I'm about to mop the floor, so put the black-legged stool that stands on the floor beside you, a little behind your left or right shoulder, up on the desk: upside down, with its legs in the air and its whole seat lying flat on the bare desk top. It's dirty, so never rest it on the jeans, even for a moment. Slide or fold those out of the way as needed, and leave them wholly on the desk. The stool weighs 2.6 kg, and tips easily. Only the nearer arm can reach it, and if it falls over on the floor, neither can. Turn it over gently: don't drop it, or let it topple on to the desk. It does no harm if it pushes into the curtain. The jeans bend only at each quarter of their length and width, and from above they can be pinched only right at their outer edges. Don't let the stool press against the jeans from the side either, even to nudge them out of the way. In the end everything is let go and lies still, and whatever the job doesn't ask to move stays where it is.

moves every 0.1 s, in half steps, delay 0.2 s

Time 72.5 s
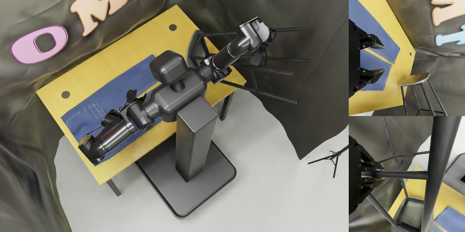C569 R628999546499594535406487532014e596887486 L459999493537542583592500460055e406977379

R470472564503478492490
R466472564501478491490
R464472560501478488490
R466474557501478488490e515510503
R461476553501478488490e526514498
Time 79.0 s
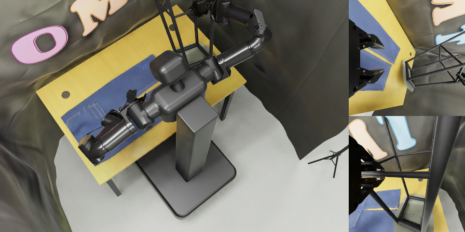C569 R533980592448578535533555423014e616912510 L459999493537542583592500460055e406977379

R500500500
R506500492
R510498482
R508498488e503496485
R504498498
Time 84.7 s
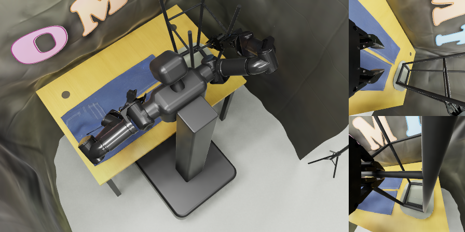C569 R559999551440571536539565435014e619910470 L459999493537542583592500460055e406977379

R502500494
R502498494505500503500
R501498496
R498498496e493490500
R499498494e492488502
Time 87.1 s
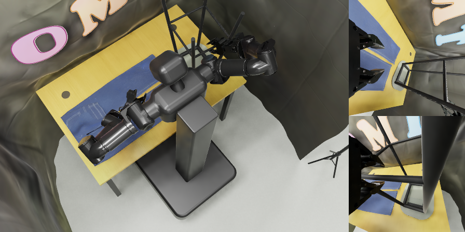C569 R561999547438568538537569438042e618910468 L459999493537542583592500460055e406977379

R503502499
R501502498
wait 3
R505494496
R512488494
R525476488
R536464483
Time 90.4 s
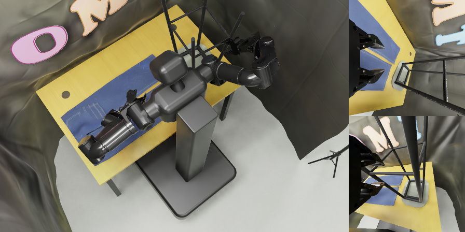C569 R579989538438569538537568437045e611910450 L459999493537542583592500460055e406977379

done
